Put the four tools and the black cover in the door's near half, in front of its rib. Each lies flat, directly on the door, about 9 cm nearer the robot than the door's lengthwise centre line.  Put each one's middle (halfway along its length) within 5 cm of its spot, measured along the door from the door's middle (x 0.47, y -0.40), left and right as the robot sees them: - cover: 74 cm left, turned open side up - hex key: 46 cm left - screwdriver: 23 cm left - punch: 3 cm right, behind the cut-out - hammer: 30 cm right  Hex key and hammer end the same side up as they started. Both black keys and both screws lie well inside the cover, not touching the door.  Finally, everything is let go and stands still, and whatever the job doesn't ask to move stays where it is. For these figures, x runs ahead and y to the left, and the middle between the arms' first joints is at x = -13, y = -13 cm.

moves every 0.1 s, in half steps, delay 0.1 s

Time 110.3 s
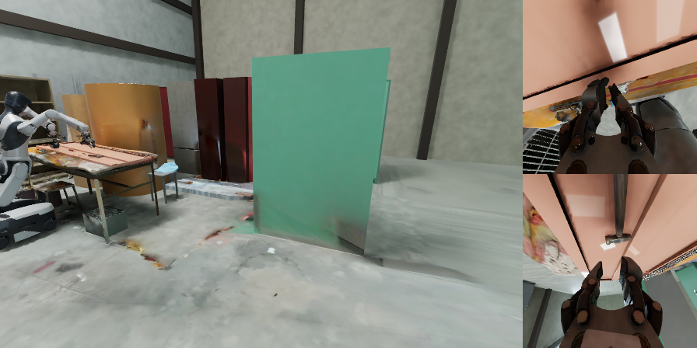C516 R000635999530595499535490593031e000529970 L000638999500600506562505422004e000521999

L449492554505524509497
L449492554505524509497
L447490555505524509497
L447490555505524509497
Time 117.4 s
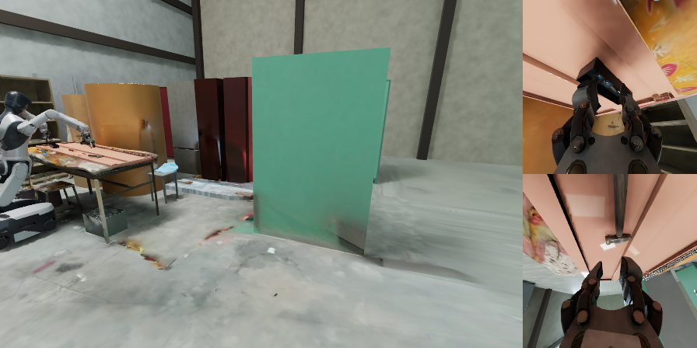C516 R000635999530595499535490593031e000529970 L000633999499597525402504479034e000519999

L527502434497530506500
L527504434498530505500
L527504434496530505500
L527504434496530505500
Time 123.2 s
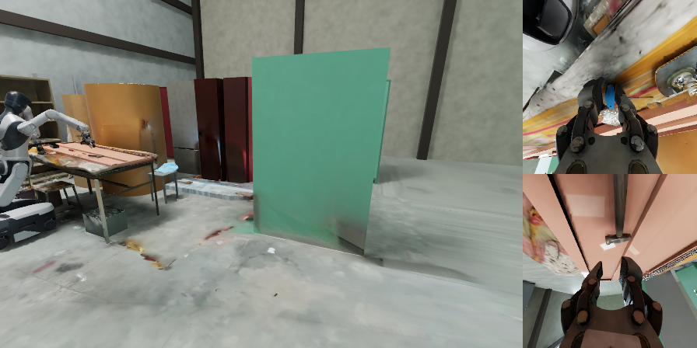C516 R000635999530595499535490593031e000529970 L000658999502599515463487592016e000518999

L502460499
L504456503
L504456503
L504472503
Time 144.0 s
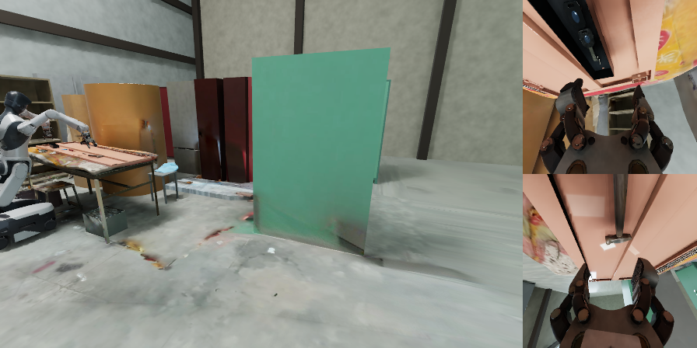C516 R000635999530595499535490593079e000529970 L000623999478594527420498440079e000528999

done
